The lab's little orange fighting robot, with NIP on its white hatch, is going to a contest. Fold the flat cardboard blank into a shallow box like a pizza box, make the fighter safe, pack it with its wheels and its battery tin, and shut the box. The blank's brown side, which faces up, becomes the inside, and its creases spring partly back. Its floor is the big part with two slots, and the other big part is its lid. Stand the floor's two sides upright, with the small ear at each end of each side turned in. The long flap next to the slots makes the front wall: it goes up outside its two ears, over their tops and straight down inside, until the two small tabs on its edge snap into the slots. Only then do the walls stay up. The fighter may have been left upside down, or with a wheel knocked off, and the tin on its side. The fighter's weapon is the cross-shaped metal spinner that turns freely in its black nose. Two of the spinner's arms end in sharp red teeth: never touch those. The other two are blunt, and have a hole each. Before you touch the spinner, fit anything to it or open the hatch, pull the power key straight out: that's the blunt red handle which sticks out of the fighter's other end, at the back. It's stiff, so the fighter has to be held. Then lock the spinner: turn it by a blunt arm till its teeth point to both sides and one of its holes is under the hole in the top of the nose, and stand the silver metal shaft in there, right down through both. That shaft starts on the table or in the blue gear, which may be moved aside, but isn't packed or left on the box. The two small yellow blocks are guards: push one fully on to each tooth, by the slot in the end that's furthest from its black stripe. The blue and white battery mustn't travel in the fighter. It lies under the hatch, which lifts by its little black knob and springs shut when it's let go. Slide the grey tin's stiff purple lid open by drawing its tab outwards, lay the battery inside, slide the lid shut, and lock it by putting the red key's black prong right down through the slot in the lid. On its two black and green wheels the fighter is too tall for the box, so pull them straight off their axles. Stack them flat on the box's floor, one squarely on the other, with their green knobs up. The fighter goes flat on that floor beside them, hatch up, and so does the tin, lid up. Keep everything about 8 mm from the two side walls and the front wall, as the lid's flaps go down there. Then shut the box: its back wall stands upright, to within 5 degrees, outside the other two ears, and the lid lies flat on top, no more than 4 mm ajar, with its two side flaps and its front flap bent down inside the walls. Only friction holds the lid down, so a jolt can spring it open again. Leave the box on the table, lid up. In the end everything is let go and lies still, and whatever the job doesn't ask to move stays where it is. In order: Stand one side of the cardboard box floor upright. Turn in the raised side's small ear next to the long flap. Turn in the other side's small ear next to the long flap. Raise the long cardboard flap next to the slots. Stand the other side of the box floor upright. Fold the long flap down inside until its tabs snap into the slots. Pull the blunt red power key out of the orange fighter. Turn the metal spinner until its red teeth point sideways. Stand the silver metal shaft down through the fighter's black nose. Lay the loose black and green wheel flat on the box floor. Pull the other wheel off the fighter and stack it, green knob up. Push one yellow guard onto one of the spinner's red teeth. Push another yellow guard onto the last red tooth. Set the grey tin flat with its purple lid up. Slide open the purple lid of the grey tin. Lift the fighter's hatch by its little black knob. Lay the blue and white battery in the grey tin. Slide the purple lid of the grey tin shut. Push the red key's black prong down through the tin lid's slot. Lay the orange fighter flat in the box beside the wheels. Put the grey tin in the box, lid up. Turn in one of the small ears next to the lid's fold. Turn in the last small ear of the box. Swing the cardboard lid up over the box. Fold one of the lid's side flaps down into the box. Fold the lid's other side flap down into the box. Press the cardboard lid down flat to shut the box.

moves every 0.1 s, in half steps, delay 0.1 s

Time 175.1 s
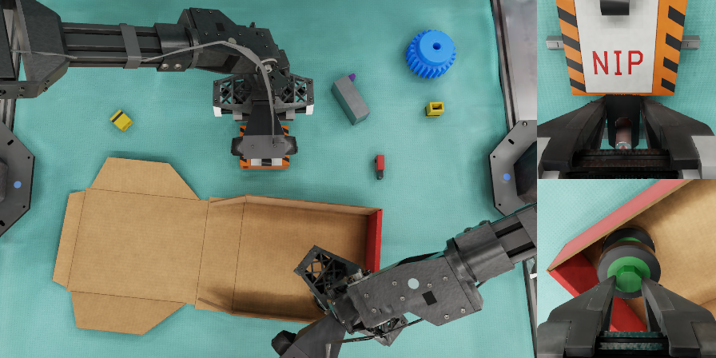C577 R530686247501600501423500563021 L500697318505600493400505497028

R500512500 L497512500
R500512500 L496514499
R500514500 L496512499
R500512500 L496510499
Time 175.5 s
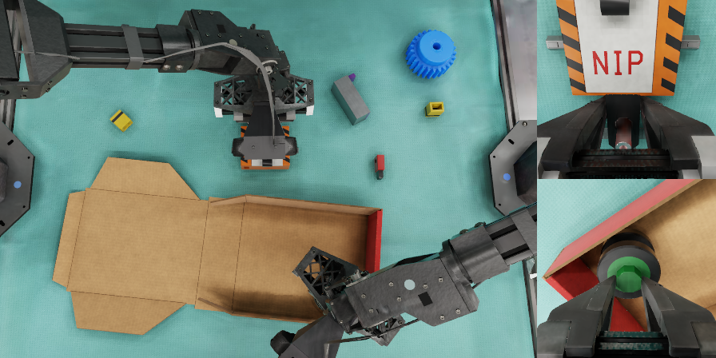C577 R530687247501600501423500563021 L501698318505600493400505497028

R500508500 L494510498
L494508498
L494506498
L494506498
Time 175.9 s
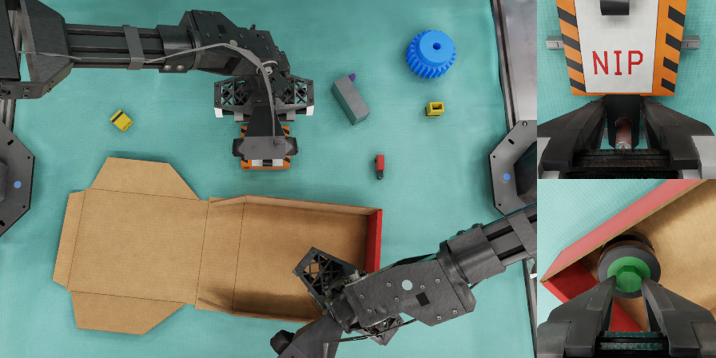C577 R530689247501600501423500563021 L501699318505600493400505497028

L494506498
L494506498
L496506499
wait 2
L498502499499500502517
R500502500 L498502499499500502517
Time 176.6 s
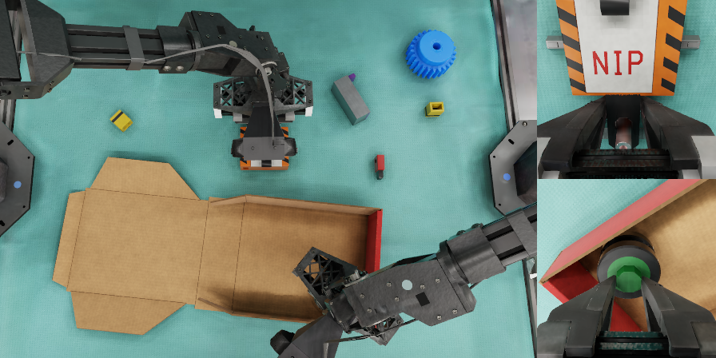C577 R530689247501600501423500563021 L500699318505600493400505497029

R501504498 L498502499499500502514
hold
hold
hold
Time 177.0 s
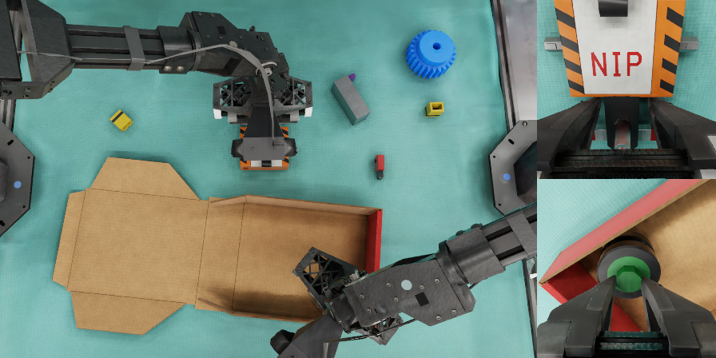C577 R530689247501600501423500563021 L500699318504600492400504496043

hold
hold
hold
L503498502
L503498502
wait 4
R500500500500500500515 L500472500
R500500500500500500515 L500440500
R500500500500500500512 L500414500
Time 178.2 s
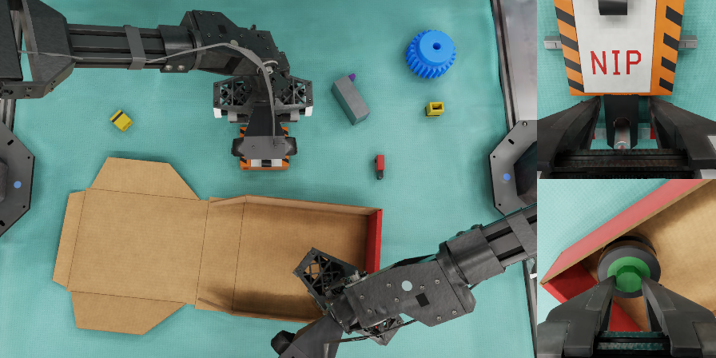C577 R530689247501600501423500563028 L500698318503600492400502496043

L503422502
R502472504 L486440512498496496500
R506442509 L467456521492490497500
R504418511 L454460526488488499500
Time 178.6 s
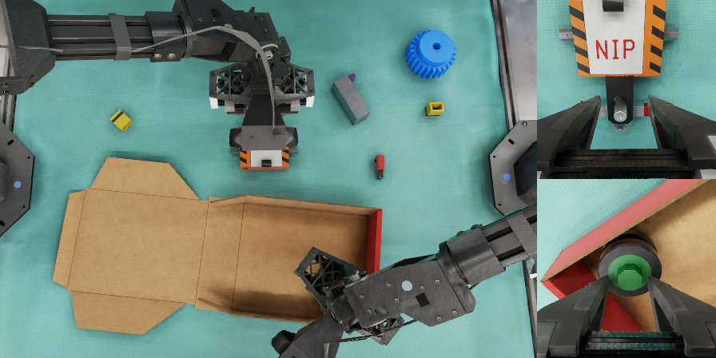C577 R531689247502600501423501563035 L499689318503600491400502496043

R507424528492494507500 L436476530484486501500
R516442549486486509500 L427488528482486501500
R525458568484486508500 L423496530480484500500
R517470555490492507500 L444496518486488499500
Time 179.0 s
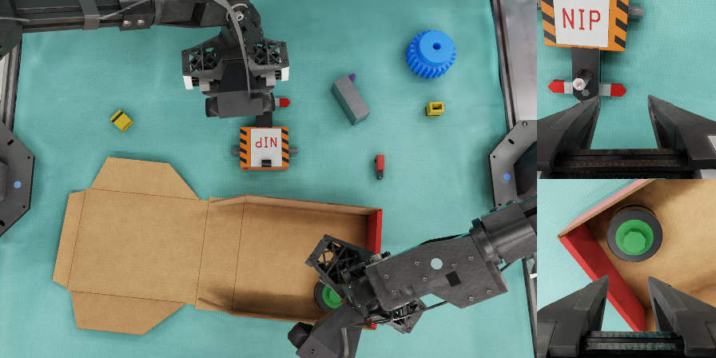C577 R535679252501600497418503558035 L488686324503598481401501487043

R520478554490492507500 L443496513484488498500
R529484561487488508500 L435498507482486497500
R533484574485488507500 L427498511480482497500
R523486559489492504500 L444498511484484498500
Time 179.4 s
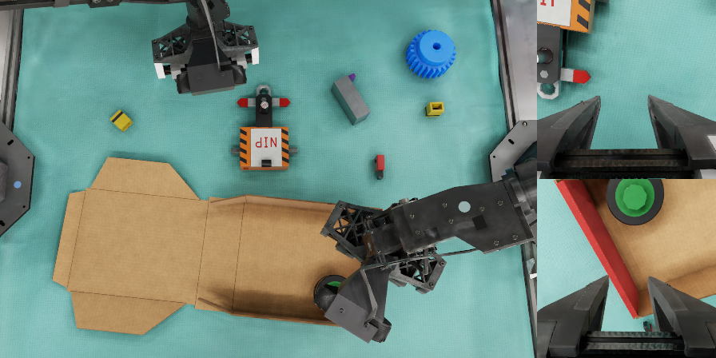C577 R540676262499600490414504551035 L478687327506596471402499478043

R524492558489492504500 L445498504485484497500
R531498563486488505500 L442496494484484495500
R535498573485488507500 L432498495482482494500
R526498556489494504500 L448498499486484495500
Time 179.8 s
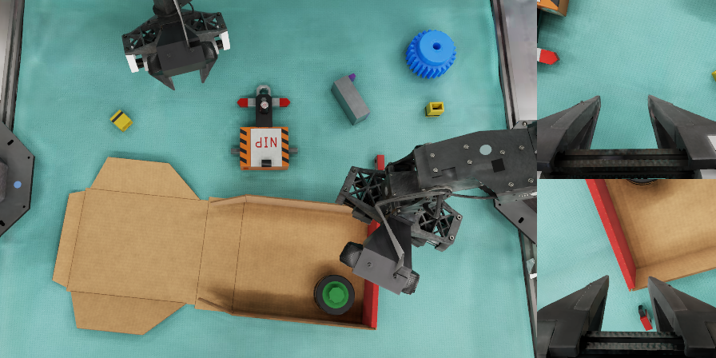C577 R545676273498599483410505543035 L468687329511592463405499468043

R527500555489492504500 L451498496486484495500
R533502559486488505500 L448496489485482494500
R540502574485488504500 L438498489483478493500
R528502556488494503500 L453498490488482493500
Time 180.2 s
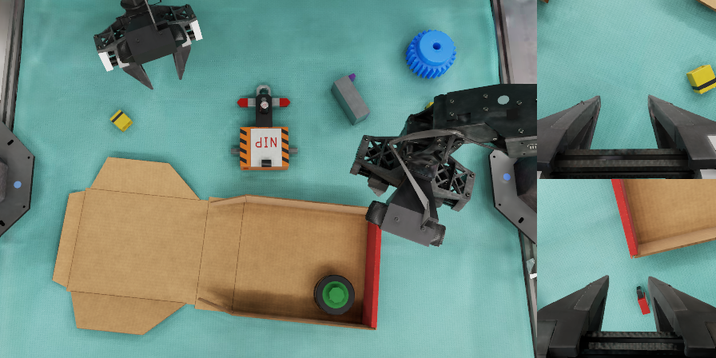C577 R550676283496597476406505534035 L459687330519588457409499458043

R530502554488494503500 L456500485488482493500
R534502558488488503500 L457498481486482492500
R541504572485488504500 L450498480484478491500
R531502553489492502500 L461498486488484493500
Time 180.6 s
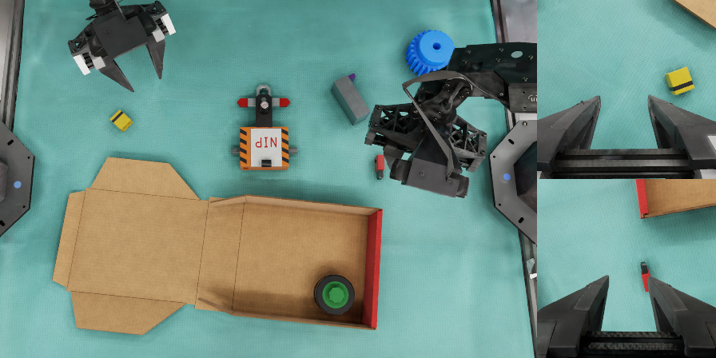C577 R555677293496595469404505526035 L452687329528584453415500448043

R532504551489492502500 L466500482489482494500
R536506556486488502500 L467500478489482492500
R543510569484488501500 L463498475487478491500
R534508552486494499500 L470500480489484494500
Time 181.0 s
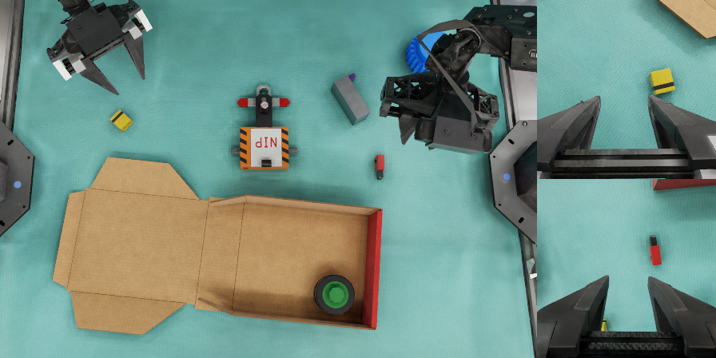C577 R561677304496593463402503518035 L446687327538580453421501439043

R529512551487490501500 L475500479492486494500
R529516559486486502500 L475500477492486494500
R533516567486488502500 L472500477492484494500
R526512552489492502500 L477500478494488495500
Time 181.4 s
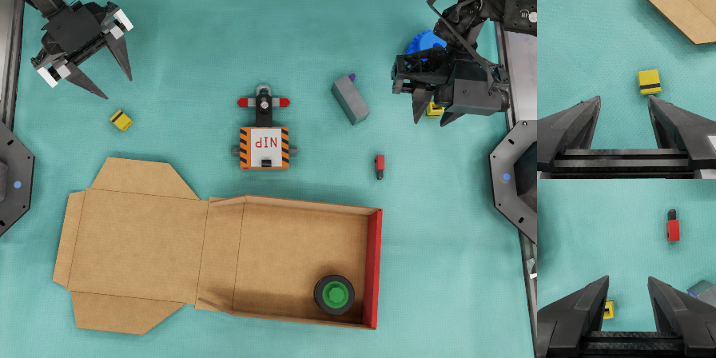C577 R567679313498590455401503510035 L442686326546576454427502431043

R521512543490494503500 L481502481494490495500
R520512537492494501500 L484502481492492497500
R519510534492494501500 L485502479492492497500
R517508530493494500500 L487502481492494497500
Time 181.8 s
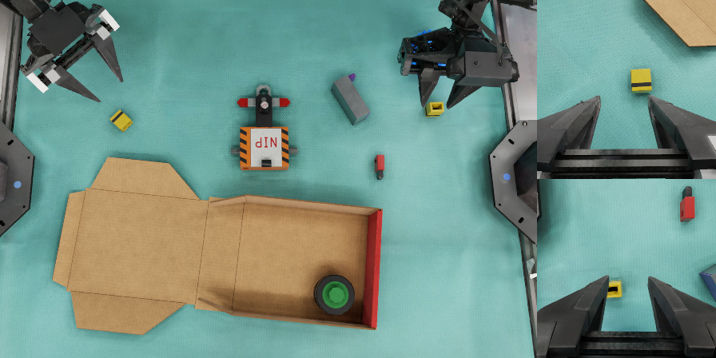C577 R570681319499587452400502506035 L439686325550574456432503427043

R514506525494496501500 L490502483494494498500
R510506520494496501500 L490502483494496498500
R510506520 L491502481494496498500
R510506517494498501500 L492502484494496498500
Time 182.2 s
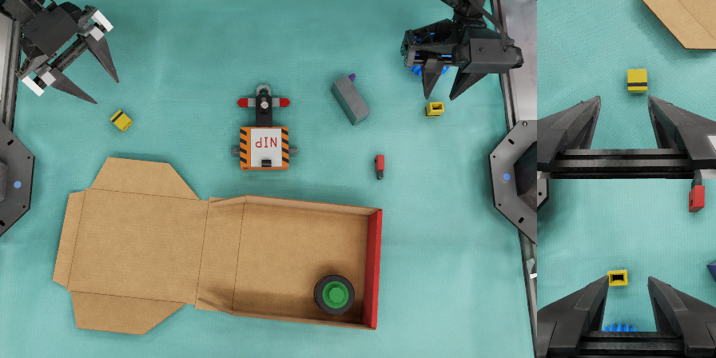C577 R572683324500586449400501502035 L438685324554573457435503424043

R510504520494498501500 L492502484496496499500
R510504517 L491504481
R506502512 L493504482
R505500506 L496504485
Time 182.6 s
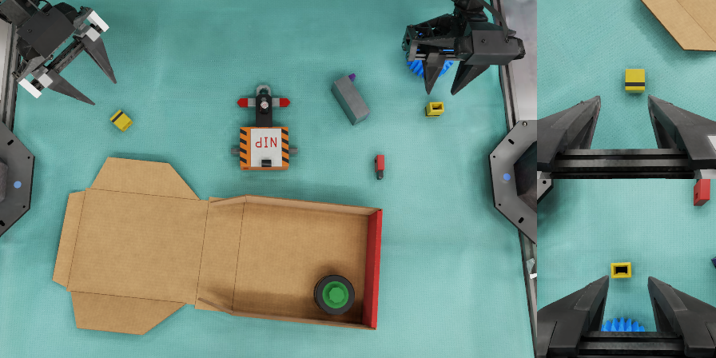C577 R573684326500585448400501501035 L437685323555572458437503423043

R504500505 L495504486
R504500505 L495504486
R502500504 L496504489
R503500502 L499502494
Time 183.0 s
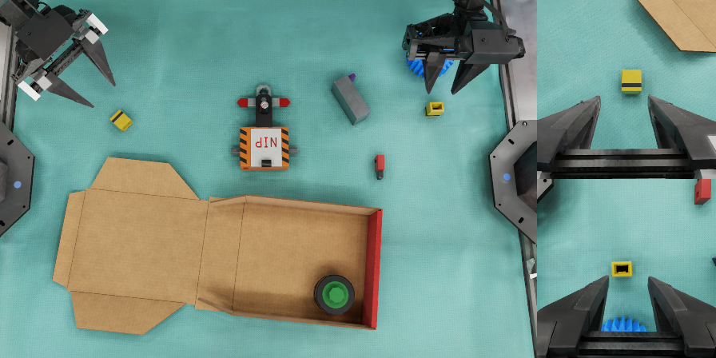C577 R573684326500585447400501501035 L437686322555572457437503423043

L501502496
L500500497
hold
hold
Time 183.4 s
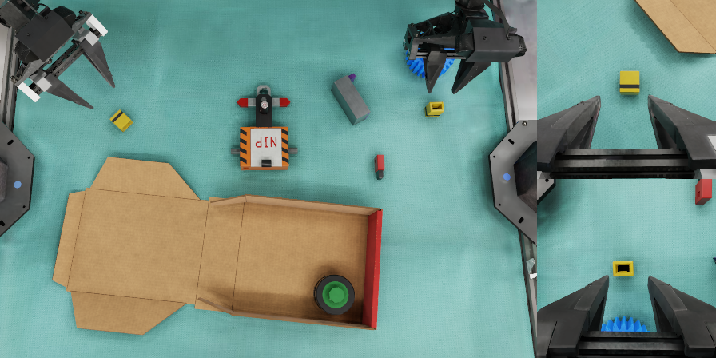C577 R574684327500585447400501501035 L437686322555571457437502423043

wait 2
R504520498502494501507
R508536496503492500507
R510544493503492500500
R511540488501492498500
